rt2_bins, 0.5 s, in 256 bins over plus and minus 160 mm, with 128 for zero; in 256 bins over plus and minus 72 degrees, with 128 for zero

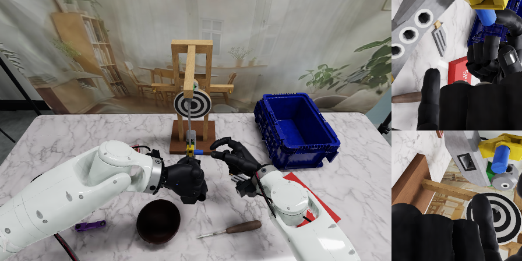R 467 -71 202, 15 96 23, -87 2 50, 36, tips -22 -134 200, -8 -174 194, -30 -138 94, -13 -137 83, 2 -129 80. L 402 0 168, 57 -1 -82, -2 -100 0, 53, tips -49 135 191, -35 191 188, -29 139 86, -18 136 76, 1 131 70. Camera 84 -15 708, 68 0 -73, 0 -100 0

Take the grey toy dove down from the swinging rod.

0 128 128 128 128 128 128 156 128 128 128 128 128 128 128 128 128 128 128 128 128 128 128 139 129 121 128 128 128 117 128 128 128 128 128 128 128 128 128 128 128 128 128 128 128
